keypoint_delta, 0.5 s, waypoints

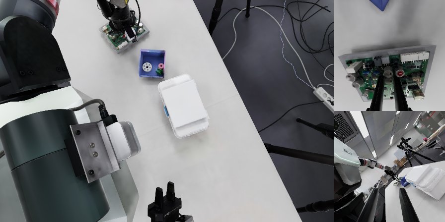R -7 657 -150, 1 -25 97, 68 71 18, 42. L -199 866 530, -1 100 -1, -85 -1 -52, 18. Camera 918, 0 99 15, 100 0 0

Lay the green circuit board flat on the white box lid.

R500500500497497499503503501 L556392469505498494480499454
